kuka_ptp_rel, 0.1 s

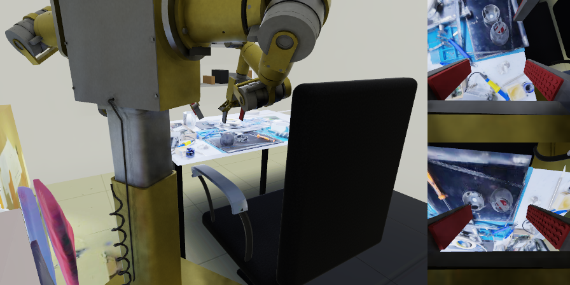R joints -47 114 -134 75 19 -104 -6, 516 -35 117, 13 24 -96, -88 47 0, 83. L joints -122 -93 152 -119 -20 109 -30, 436 87 141, 30 -32 -90, -72 -69 0, 83. Camera -509 -525 384, 83 47 -31, 50 -87 0

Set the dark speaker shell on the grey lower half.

R: PTP_REL {A1 -0.58, A2 -1.12, A3 -2.32, A4 -1.29, A5 0.95, A6 2.89, A7 0.85}
